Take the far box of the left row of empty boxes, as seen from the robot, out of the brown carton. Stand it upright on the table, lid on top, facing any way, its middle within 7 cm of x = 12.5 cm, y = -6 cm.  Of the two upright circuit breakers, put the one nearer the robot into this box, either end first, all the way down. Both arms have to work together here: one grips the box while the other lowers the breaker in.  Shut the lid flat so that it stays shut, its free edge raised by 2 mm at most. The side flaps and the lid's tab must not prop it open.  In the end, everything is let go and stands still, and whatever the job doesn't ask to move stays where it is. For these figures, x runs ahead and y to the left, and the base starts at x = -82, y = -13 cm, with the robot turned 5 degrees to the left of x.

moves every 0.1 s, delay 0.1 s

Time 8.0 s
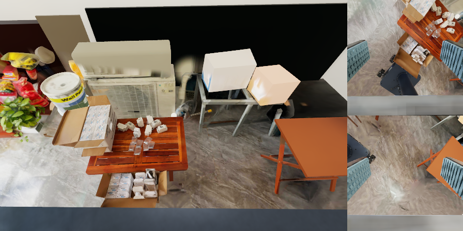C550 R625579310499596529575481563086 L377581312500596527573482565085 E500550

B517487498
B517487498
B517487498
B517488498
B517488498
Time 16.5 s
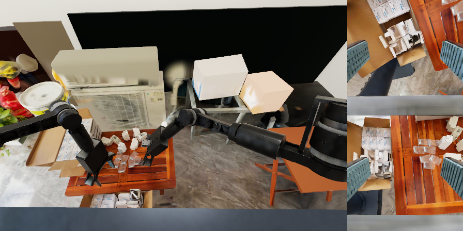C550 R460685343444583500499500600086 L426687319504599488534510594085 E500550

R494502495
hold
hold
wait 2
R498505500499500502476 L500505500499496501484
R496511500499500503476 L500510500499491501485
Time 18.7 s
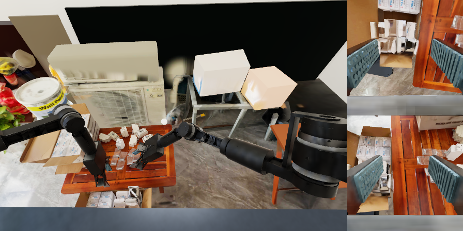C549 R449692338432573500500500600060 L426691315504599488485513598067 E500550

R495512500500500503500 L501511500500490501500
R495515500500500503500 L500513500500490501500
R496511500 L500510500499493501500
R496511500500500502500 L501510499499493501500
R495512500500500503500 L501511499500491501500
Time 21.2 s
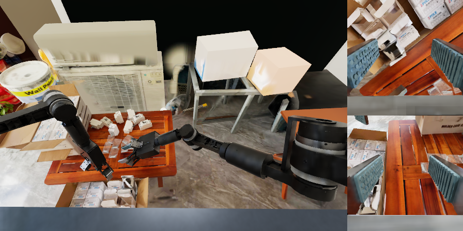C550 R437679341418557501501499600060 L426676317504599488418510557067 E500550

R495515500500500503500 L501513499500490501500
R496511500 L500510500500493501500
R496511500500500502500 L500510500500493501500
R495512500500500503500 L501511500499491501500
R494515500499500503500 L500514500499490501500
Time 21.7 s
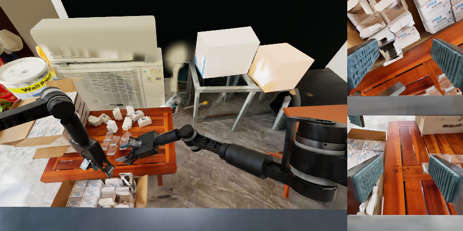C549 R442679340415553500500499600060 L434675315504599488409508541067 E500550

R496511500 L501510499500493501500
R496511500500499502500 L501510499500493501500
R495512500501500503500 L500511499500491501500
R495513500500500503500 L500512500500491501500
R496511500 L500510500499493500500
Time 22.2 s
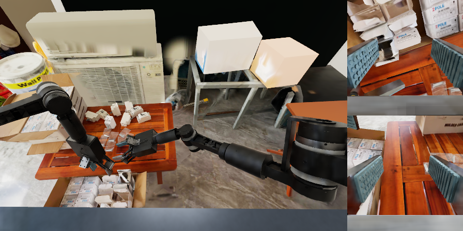C550 R437674337413549500500499600060 L432669313504599488404507526067 E500550

R496510500500500502500 L501509500499494500500
R497509500 L501508500500493501500
R497508500500500502500 L500508500500494501500
R497508500 L500507499500495501500
R497508500500500502500 L500507500500495501500
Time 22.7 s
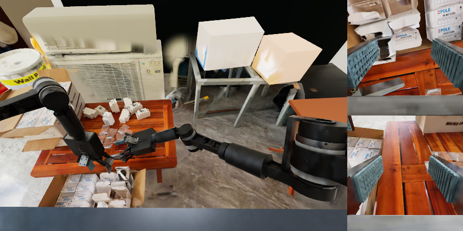C549 R431669342411546501501499600060 L427664317504599488401506515067 E500550

R498506500 L500506500500496500500
R498505500 L500505499500497500500
R498504500 L500504499500497500500
R498505500500500501500 L501505500500497500500
R498504500 L501504500499497501500
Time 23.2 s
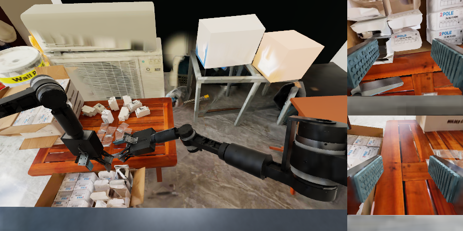C550 R428669336410544501501499600060 L426663311504599489400505508067 E500550

R499504500 L500504500500497501500
R499503500500500501500 L500503500
R498503500 L500503500500498500500
R498504500 L500503500
R499503500500499501500 L501502500499498500500
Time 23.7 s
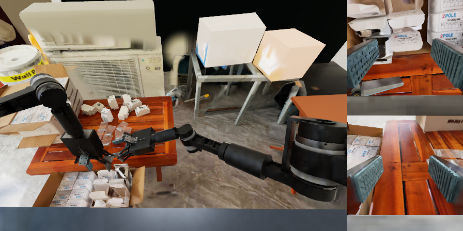C549 R427666341410543501501499600060 L425661316504599489400504504067 E500550

R499503500 L500503500
R499503500 L500503500500498500500
R499503500 L500503500
R499503500499500501500 L500503500500498500500
R499503500 L500503500
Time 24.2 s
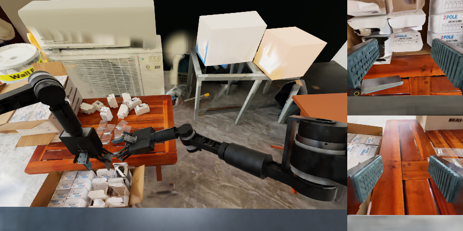C549 R426664339409542500500499600060 L425658314504599488400504499067 E500550

R499502500 L500502499500498500500
R499503500 L500502499
R499504500 L500503500500498501500
R499502500500500501500 L501502500
hold
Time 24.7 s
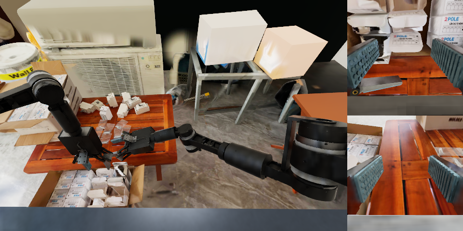C549 R426663339409542500500500600060 L425657314504599488400504495067 E500550

hold
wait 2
L499506500
L499511500
L499512500
L499510499
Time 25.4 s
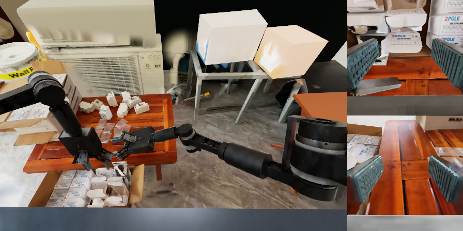C549 R425666341409541500500500600060 L424662316504599488400503495067 E500550

L499509499501500499500
L499509500
L499506500
L500505500
L500506499
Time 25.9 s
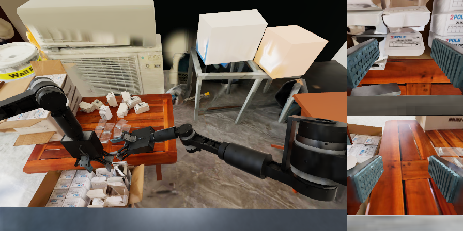C549 R425666341409541500500500600060 L424666316505599489400504495067 E500550

L500506499
L500506500
L501506500
L501505499
L500504499
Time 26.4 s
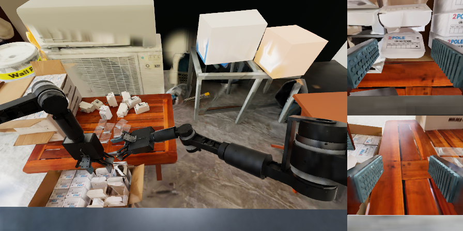C549 R425666341409541500500500600060 L424669315505599489400504495067 E500550

L500504500
L500504500
L500504500
L500503500
L500503500
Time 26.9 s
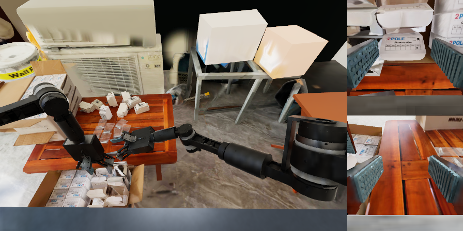C549 R425666341409541500500500600060 L424671315505599489400504495067 E500550

L500503500
L500503499
L500503500
L500503500
L501503500
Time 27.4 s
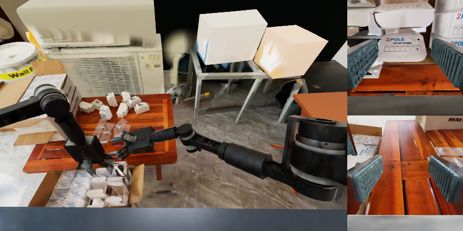C549 R425666341409541500500500600060 L424672315505599489400504495067 E500550

L501503500
L500503500
L500503500
hold
hold
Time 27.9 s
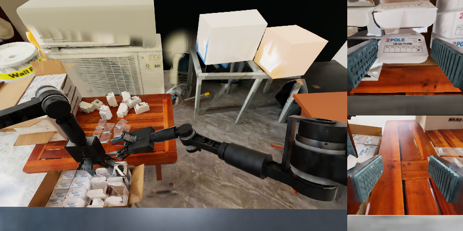C549 R425666341409541500500500600060 L424673315505599489400504495067 E500550

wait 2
L500501500500500500495
L500500500500500500495
L500500500500500500495
L499501500500500500495
L500501500500500500495
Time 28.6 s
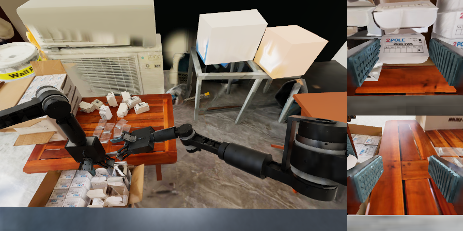C549 R425666341409541500500500600060 L424673315505599489400504495062 E500550

L500500500500500500495
L500500500500500500495
L500500500500500500495
L500500500500500500495
L500501499500500500509
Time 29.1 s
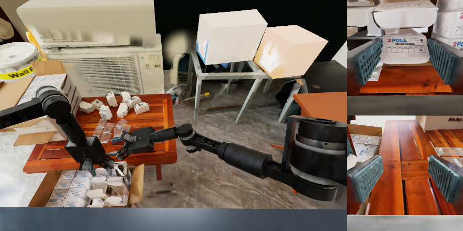C549 R425666341409541500500500600060 L424673315505599489400504495057 E500550

hold
hold
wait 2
L500490501
L499480503
L498467504
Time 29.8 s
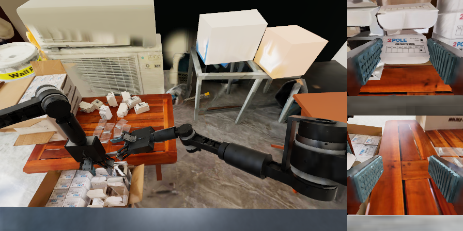C549 R425666341409541500500500600060 L425671315505599489400504496057 E500550

L498458505
L498454506
L497453506
L497454506
L498454506
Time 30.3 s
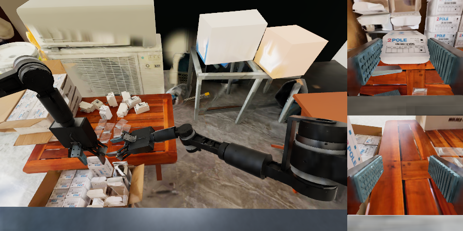C549 R425666341409541500500500600060 L423648317505599489400504495057 E500550

L500461514503501501500
L502467521506502503500
L503471526507503504500
L504474529508504504500
L503486517505502502500
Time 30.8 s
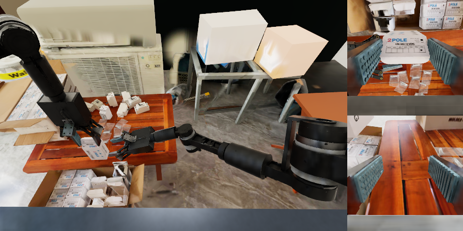C549 R425666341409541500500500600060 L423630327501600497400501498057 E500550

L501496505
hold
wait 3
L501504504
L502507509
L503509511
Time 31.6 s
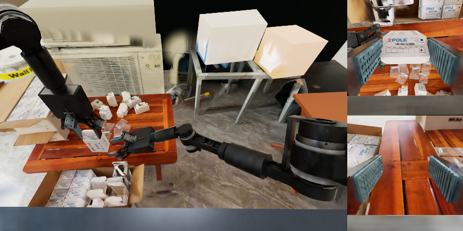C549 R425666341409541500500500600060 L424627331499600500400499499057 E500550

L503509512
L502506508
L502507506
L502510508
L502512509
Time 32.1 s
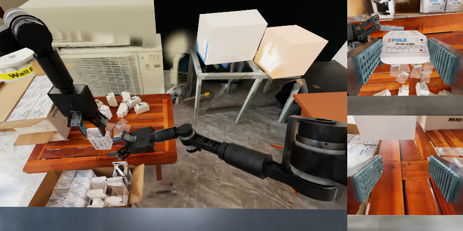C549 R425666341409541500500500600060 L425631336499600500400499499057 E500550

L501511508
L501512504
L501514502
L500515501
L500515501
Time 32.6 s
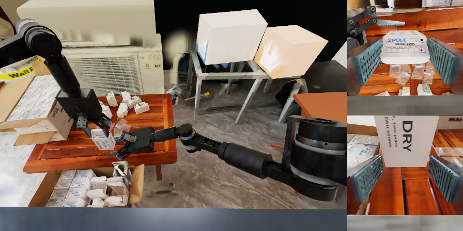C549 R425666341409541500500500600060 L425638339499600500400499499057 E500550

L500510500
L500509500
L500510500
L500511500
L500510500
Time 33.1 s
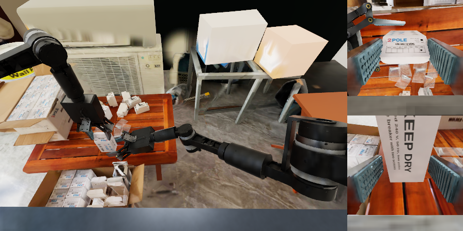C549 R425666341409541500500500600060 L425643339499600500400499499057 E500550

L500509500
L501508500
L501507500
L500506500
L500506500
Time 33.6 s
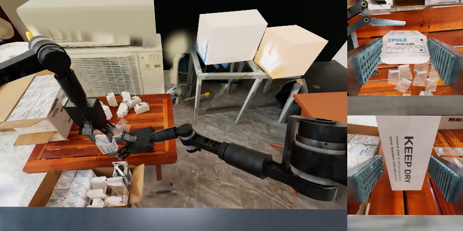C549 R425666341409541500500500600060 L425647339499600500400499499057 E500550

L500506500
L500505500
L500505500
L500504500
L500504500
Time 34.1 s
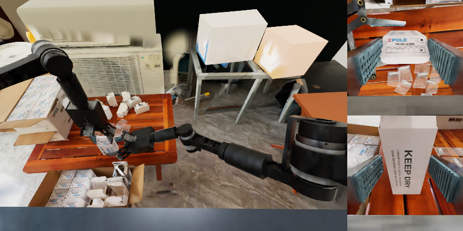C549 R425666341409541500500500600060 L426650339499600500400499499057 E500550

L500504500
L500504500
L500503500
L500503500
L500503500
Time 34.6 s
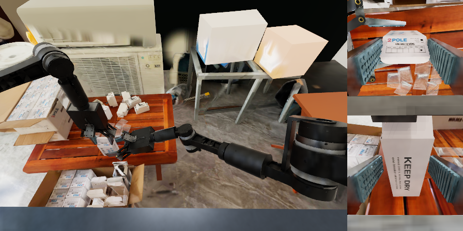C549 R425666341409541500500500600060 L426652339499600500400499499057 E500550

L500503500
L500503500
L500503500
L500502500
L500503500
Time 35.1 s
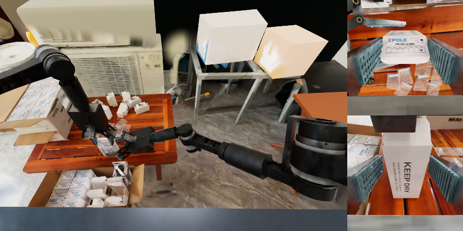C549 R425666341409541500500500600060 L426653339499600500400499499057 E500550

L501503500
L500503500
hold
hold
hold
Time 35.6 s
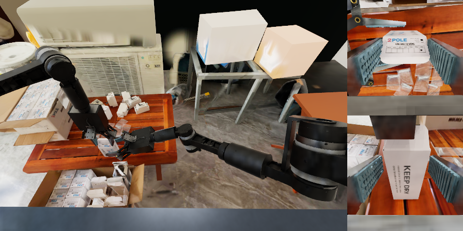C549 R425666341409541500500500600060 L426654339499600500400499499057 E500550

hold
L500501500
L501502500
L500502500
L500502500
L500503500
L500502500
L500502500
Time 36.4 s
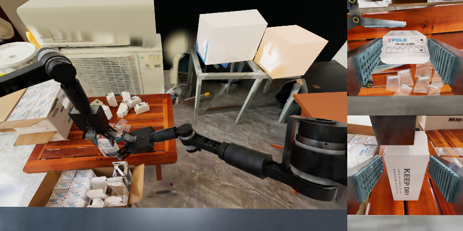C549 R425666341409541500500500600060 L426655339499600500400499499057 E500550

L500503500
L500502500
hold
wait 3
R500500500500500500495
R500500500500500500495
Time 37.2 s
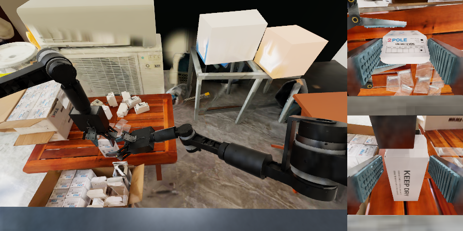C549 R425666341409541500500500600060 L426655339499600500400499499057 E500550

R500501500500500500495
R500501501500500500495
R500500500500500500495
R500500500500500500495
R500501500500500500495
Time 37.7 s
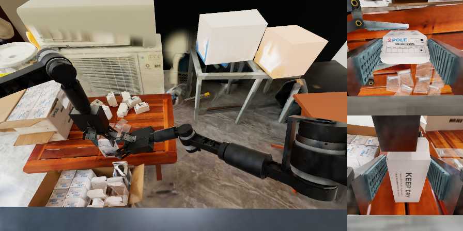C549 R425666340409541500500500600049 L426655339499600500400499499057 E500550

R500501500500500500495
R500501500500500500495
R500500500500500500495
R500500500500500500495
R500500500500500500495
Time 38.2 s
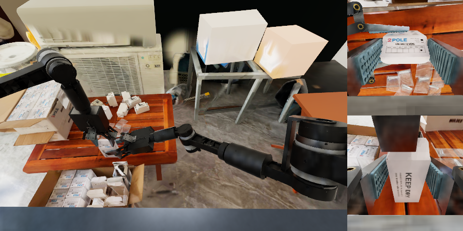C549 R425666341409541500500500600040 L426655339499600500400499500057 E500550

R500501500500500500495
R500501500500500500495
R500500500500500500495
R500500500500499500507
hold
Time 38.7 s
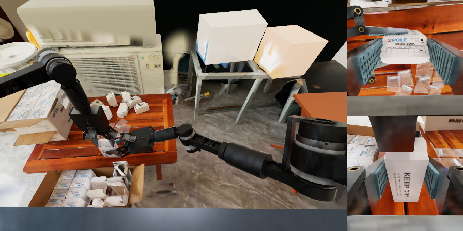C549 R425666341409541500500500600038 L426655339499600500400499500057 E500550

hold
hold
L500500500500500500514
L500500500500500500513
L500500500500500500511
hold
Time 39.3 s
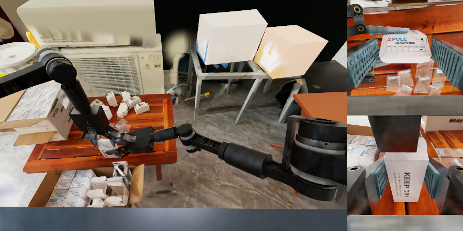C549 R425666340409541500500500600038 L426655339499600500400499500067 E500550

hold
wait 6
L500502510
L498504530
L498504533
L500502516
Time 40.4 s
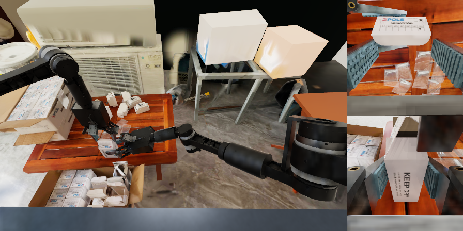C549 R425666340409541500500500600038 L424656347499600500400499499068 E500550

L501501503
hold
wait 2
L500500500500501500495
L500500500500501500495
L500500500500500500495
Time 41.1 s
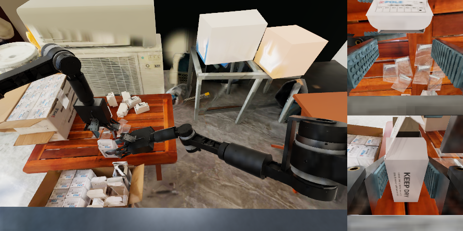C549 R425666340409541500500500600038 L424656349499600500400499500066 E500550

L500501500500500500490
L500501500500500500490
L500500500500500500490
L500500500500500500490
L500500500500500500490
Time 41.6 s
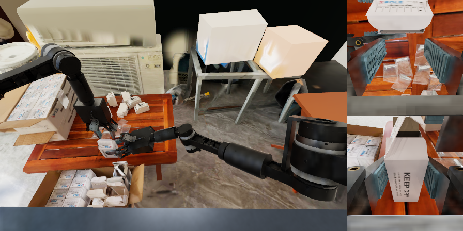C549 R425666340409541500500500600038 L424656349499600500400499500049 E500550

L500501500500500500490
L500501500500500500490
L500500499500500500495
L500500500500500500490
L500501500500500500490
